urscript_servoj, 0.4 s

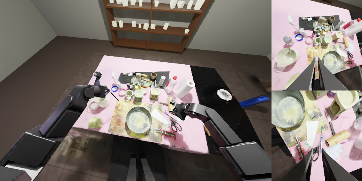R joints 9 32 9 -93 -20 44 55, 379 -256 174, 19 29 -94, 81 -59 -1, 25. L joints 1 -34 -19 112 46 13 -61, 483 206 314, 49 -37 -79, -27 -93 26, 7. Torso joints 0. Base. Camera 219 24 776, 50 0 -87, 0 -100 0
servoj([0.1612, 0.5538, 0.1535, -1.6239, -0.3495, 0.7680, 0.9632]) # right
rq_move(192) # right
servoj([0.0170, -0.5945, -0.3318, 1.9556, 0.8086, 0.2311, -1.0646]) # left
rq_move(237) # left
set_torso([0.000])
set_base([0.000, 0.000, 0.0000])

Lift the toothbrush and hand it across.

servoj([0.1104, 0.5613, 0.1940, -1.4820, -0.2697, 0.7563, 1.0003]) # right
rq_move(190) # right
servoj([-0.0053, -0.6752, -0.2768, 1.9495, 0.7799, 0.2192, -1.0246]) # left
rq_move(255) # left
set_base([0.000, 0.000, 0.0005])
